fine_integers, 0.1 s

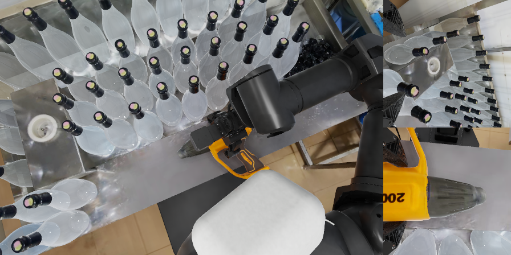R 285 -73 45, -1 18 -98, 100 10 1, 87. L 272 554 325, 72 -39 -58, -48 -88 0, 92. Camera 201 48 845, 18 -7 -98, -35 -93 0
28484,-7306,4452,-20232,-22302,-1918,8654,27246,55407,32513,25204,-6512,13058,9240

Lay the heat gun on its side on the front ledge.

28368,-6819,3019,-20196,-22259,-1861,4593,27246,55407,32513,25204,-6512,13058,9240
